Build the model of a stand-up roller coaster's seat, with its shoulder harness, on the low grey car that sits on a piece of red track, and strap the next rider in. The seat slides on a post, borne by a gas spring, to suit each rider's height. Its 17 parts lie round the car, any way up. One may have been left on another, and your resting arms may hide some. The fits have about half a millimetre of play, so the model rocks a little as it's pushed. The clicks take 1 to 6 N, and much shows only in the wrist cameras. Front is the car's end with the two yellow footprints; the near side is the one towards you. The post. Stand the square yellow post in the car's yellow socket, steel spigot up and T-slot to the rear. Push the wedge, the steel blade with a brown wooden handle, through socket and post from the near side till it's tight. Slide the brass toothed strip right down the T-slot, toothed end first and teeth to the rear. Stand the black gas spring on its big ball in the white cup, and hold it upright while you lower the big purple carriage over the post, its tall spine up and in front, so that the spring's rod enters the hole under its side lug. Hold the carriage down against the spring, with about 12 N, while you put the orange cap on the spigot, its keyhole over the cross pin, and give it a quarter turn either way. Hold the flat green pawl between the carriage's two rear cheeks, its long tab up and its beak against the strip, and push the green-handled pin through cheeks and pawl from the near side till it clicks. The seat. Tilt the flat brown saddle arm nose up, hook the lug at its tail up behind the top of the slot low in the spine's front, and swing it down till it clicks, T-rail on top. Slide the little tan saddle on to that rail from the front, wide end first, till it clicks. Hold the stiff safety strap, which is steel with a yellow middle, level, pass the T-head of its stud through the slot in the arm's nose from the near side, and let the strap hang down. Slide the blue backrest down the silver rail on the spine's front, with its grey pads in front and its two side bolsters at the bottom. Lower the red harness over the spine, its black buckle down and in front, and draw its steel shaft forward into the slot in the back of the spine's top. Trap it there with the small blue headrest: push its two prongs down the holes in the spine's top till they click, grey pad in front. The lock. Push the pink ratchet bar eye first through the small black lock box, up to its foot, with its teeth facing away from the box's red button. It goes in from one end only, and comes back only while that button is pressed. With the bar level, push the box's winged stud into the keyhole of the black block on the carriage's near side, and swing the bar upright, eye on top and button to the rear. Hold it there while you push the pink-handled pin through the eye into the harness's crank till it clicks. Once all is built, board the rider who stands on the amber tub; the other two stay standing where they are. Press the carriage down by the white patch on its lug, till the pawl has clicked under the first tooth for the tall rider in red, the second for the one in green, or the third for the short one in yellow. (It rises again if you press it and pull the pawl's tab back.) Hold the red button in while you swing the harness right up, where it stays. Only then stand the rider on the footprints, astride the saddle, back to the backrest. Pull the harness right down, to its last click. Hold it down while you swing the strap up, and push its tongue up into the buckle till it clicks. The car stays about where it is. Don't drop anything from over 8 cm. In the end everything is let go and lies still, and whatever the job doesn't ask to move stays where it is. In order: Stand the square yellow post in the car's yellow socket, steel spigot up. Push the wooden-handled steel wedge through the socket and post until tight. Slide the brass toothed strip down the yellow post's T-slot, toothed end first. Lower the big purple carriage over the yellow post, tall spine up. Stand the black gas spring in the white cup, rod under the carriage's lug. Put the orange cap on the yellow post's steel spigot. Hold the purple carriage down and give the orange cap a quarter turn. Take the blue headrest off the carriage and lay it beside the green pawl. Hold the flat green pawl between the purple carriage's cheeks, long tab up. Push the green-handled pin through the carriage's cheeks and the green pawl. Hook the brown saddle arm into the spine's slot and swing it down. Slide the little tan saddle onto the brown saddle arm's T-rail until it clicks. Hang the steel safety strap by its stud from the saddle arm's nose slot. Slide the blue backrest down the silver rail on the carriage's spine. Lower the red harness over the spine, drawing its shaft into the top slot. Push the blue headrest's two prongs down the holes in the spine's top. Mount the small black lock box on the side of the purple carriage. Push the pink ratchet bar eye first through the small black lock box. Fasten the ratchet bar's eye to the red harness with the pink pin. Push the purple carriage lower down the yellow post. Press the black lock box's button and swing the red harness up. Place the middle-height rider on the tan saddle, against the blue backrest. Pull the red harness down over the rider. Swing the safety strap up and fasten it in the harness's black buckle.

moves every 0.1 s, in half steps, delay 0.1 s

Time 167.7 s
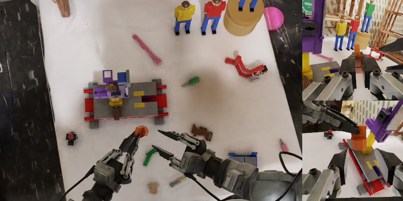C576 R505796299420540545531464588039e642715261 L495795303552513585584473453008e400730194

R512438563496478480485 L483440512503530514494
R493424576496474478489 L478432518504532517494e448430515
R481416589498472478485 L470432523504532519494e454430516
R477420590496472478490 L465434527502534518494
R475430586498476480487 L463444530502530516494
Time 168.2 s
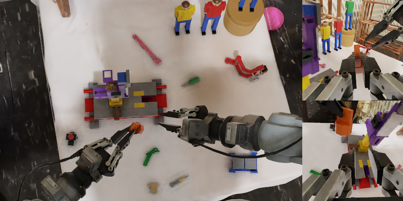C576 R506783314424561521501468595018e643705271 L490781305572522566569483430008e390716197

R474438582500480484491 L463452532505526515494
R478454564497484486495 L471464525503522512494
R475458568497484486492 L465470533503520512494
R471462567496482483494 L462472534503522514494
R471462569498484484500e437524572 L460476536503520512494
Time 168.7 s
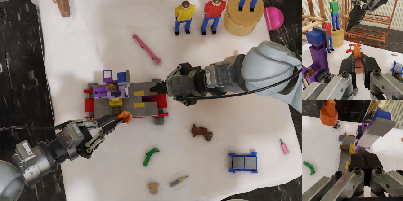C576 R499772328431572505479474594000e633709286 L484772311583529548553491415008e386709204

R465472567498484484500e424518579 L462478540503520512494
R455482564496482483500 L463484545503522514494
R458486560495484485500 L465484547503520512494
R455508546496484483500 L471496551503520512494
R448528535496482480500 L477508554503522514494
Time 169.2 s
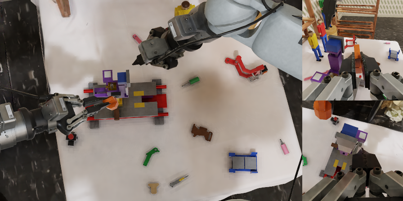C576 R490770340443582491460482590000e613712304 L478769319588537531534497406008e386711215

R450528521494484483500 L481508550503518512494
R461534512495486485500 L488516545501518510494
R471542507496486483500 L496526536499518510494
R470540495495486485500 L501524534499514510494
R476530500497490490500 L497520526501512508494
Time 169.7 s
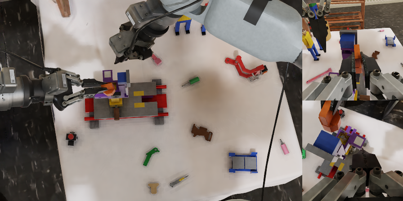C576 R479779341457588480445492583000e594711315 L477773328588545515517500402008e390716230

R490518503497496494500e472478517 L496512516502506504494
R494514501497496494500e478474518 L499510512500506504494
R494514501501494494500 L499512510500506504494
R490514495499494494500 L501508512500506504494
R492512495498496496500 L499510508500506504494
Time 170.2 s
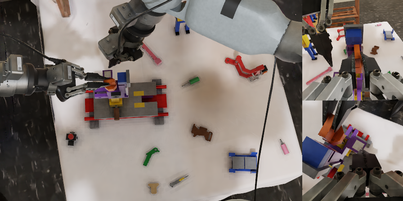C576 R477784340463590476441497581000e586708319 L478776330587548509511500401008e393718238

R492510499498496496500 L499508508
R494510499498496496500e479478512 L499508508502504502494
R492510497498496496500e479474514 L499510506500506504494
R498508504 L499506508e502488520
R496502502 L497502506e497488512
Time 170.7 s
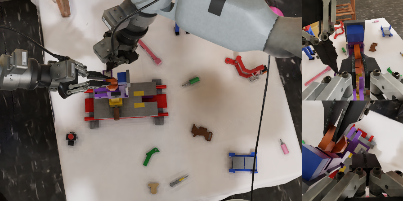C576 R475787339467591474438500579000e581706321 L479778331586550505506501400008e395718241

L494502503
R498498502 L494502503
L496500504
R498498502 L496500504
R498496500
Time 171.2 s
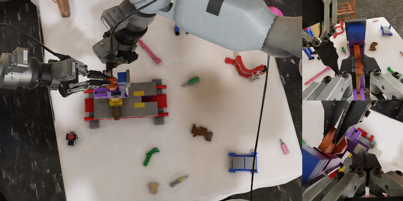C576 R475787339467591474438500579000e581705321 L479778332586551506506500400008e395717243

hold
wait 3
R500508498
R500516496
R505520494
R509520493
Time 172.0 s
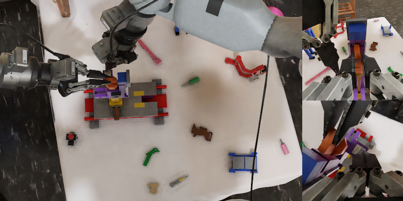C576 R475789339466590474438500579000e581705321 L479778332586551506506501400008e395717243

R509518495500500498500e500492504
R506518497e498490504
R508518499
R508522499
R508526497
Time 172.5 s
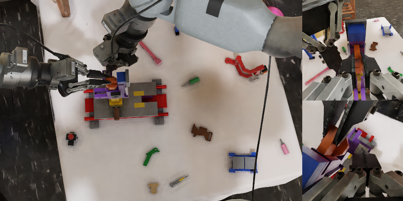C576 R475790339466590474438499579000e581705321 L479778332586551506506501400008e395717243

R509526495
R511522495
R511518495
R508518497
R508518497
R511516495
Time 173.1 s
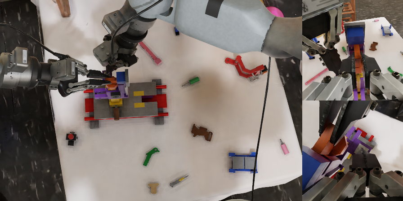C576 R475791339466590474438499579000e581705321 L479778332586551506506501400008e395717243

R511516495
R509516495e496496502
R509516495
R510514497
R510514497
R508512497
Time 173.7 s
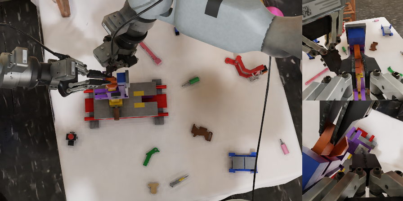C576 R475792339466590474438499579000e580704321 L479778332586551506506501400008e394717243

R508512497
R508512497
R508512497
R508512497
R508512497
R508512497
R508512497
R508512497
R508512497 L498500498500500498494
R508512497 L494500497502498496494
R508512497 L494504497
R508512497 L498506498
R508512497 L504504500
R508512497 L504506500
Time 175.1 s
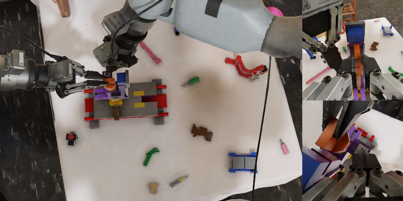C576 R475792339466590474438499579000e580704321 L477778332587549507507501400008e394717242

R508512497 L504506498e499492508
R508512497 L504506498e497490508
R508512497 L500506498
R508512497 L500504500
R508512497
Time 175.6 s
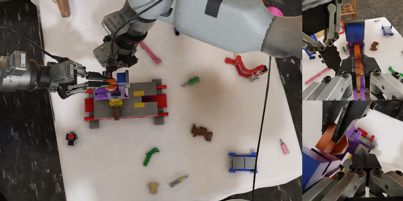C576 R475792338466590474438499579000e580704321 L478780331587549507507501400008e394716242

R508512497
R508512497
R508512497
R508512497
R508512497
R508512497
R508512497
R508512497
R508512497
R508512497
R508512497
R508512497
R508512497 L500506500
R508512497 L500512500
R508512497 L500516500
R508512497 L500516500
R508512497 L500514498
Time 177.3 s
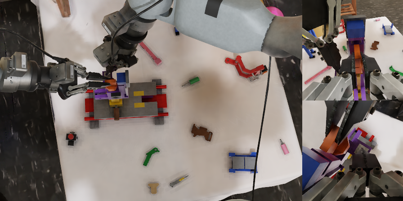C576 R475792339466590474438499579000e580704321 L478782332587549507507502400008e394717243

R508512497 L500512498
R508512497 L500506498
R508512497 Le499492508
R508512497 Le499492508
R508512497
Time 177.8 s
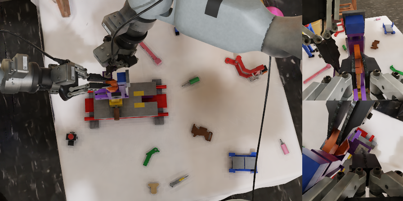C576 R475792339466590474438499579000e580704321 L478783332587549507507502400008e394717243

R508512497
R508512497
R508512497
R508512497
R508512497
R508512497
R508512497
R508512497
R508512497
R508512497 L500500500498490500494
R508512497 L500500500498478500494
R508512497 L500498498500468500494
R508512497 L502496498500462500494
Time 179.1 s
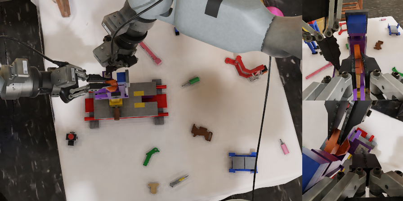C576 R475792339466590474438499579000e580704321 L478783332585549519521501402008e392715236

R510512497 L502496496500462500494
R510512497 L502496496500462500494
R508512497 L502496496500462500494
R508512497 L502498496500462498494
R508512497 L502498498500462498494
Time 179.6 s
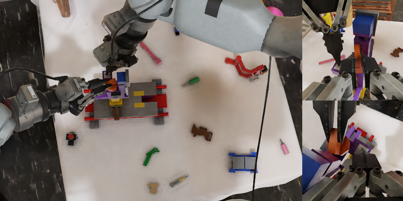C576 R475792339466590474438499579000e580704321 L478783332573549547554501416008e387713221

R508512497 L502498496500462500494
R509512495 L502496496500462500494
R509510495 L502498496500462500494
R508510497 L502498498498462498494
R508512497 L502498498498462498494
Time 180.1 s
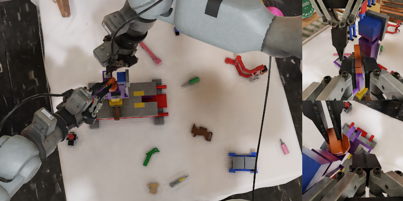C576 R475792339466590474438499579000e580704321 L478783332553549569579501439008e387714212

R508512497 L504498498500462500494
R508512497 L504498498500460500494
R508512497 L504498498500460498494
R508510497 L504498498500462498494
R508510497 L504498500500462498494
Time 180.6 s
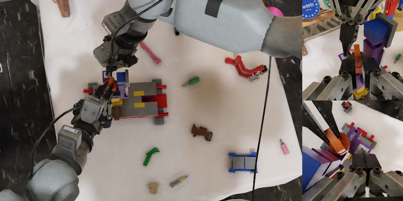C576 R475792339466590474438499579000e580704321 L477783332528549583595501468008e392722210

R508512497 L504498500500462498494
R508512497 L502498500500462498494
R508510497 L502498500500462498494
R508510497 L502498500498466500494
R508512497 L504500502498472500494
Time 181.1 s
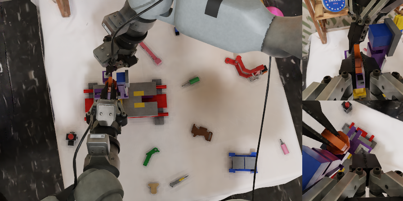C576 R475792339466590474438499579000e580704321 L477783331496549587600501504008e405739211

R508512497 L502500502500486498494
R508510499
R506510499
R506510499
R508510499
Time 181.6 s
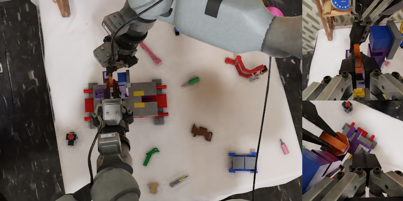C576 R475792338466590474438499579000e580704321 L478783332491550586599500510008e411744212

R508510499
R506510497
R506510499
R508510499
R508510499
R506510497
R506510497
R508510499
R508510499 L500500500500500500514
R508510497
R508510497
R506510499 L502500500500500500494
R506510499 L502500500500500500491
R506510499 L500500500500500500493
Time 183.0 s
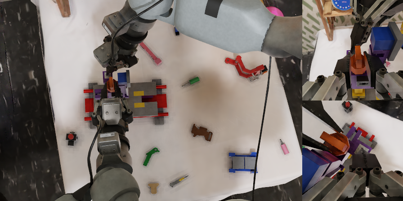C576 R475792339466590474438499579000e580704321 L478783332491549586599500510013e411744212

R508510499
R508510499
R506510497
R506510497
R506510497 L502500478
R506510497 L504498458
R506504499 L509500445
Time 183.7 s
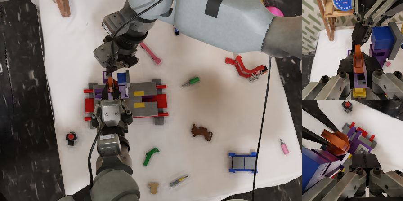C576 R475792338466590474438499579000e580704321 L477783328490549587599500511011e410743211

R504500498 L511498449
R502496500 L509500469
R500492500 L505500488
R502482502
R502474502
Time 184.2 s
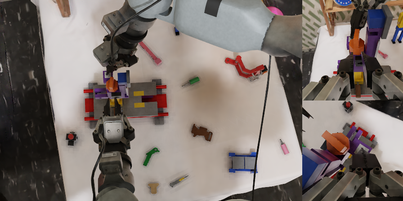C576 R476791338467591474438500579000e580703322 L478783322491550586599500510011e409742207

R500476504
R500476504e507478507
R500476504e507476507
R501476508
R502480504
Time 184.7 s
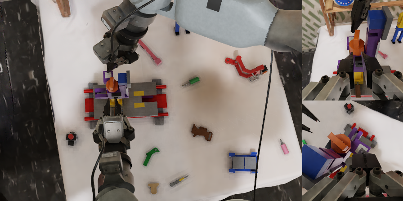C576 R476786339467591474438500579000e581700323 L478783322491549586599500510011e409742207

R502482502
R502480502
R500478504
R498482504
R498488502
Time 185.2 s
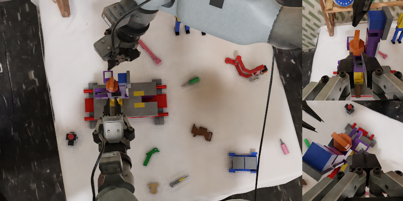C576 R477783339468591474438500579000e582698323 L478783322491549586599500510011e409742207

R498494500e504486502
R498494502e504488502
R500496504
R498496502
hold
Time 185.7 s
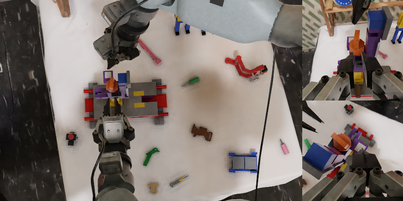C576 R476782340467591474438500579000e582696323 L478783322491549586599500510011e409742207

hold
hold
R511468509 L510482497492508495520
R524436518 L520462496483516490520
R529416529 L526430501490514495528
